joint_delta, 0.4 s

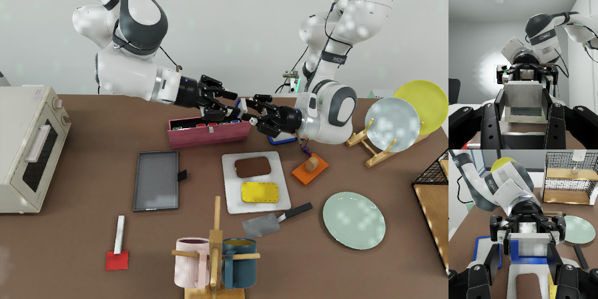R joints 2 -1 22 -120 80 120 -113, 476 25 303, -7 93 -37, 100 8 0, 54. L joints 12 11 -29 -136 -113 84 149, 481 51 288, 8 -92 38, -100 -8 1, 51. Camera 1059 -28 894, -59 3 -81, 2 100 3

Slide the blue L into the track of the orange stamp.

R500514504510501506496501 L498498502499499499500460
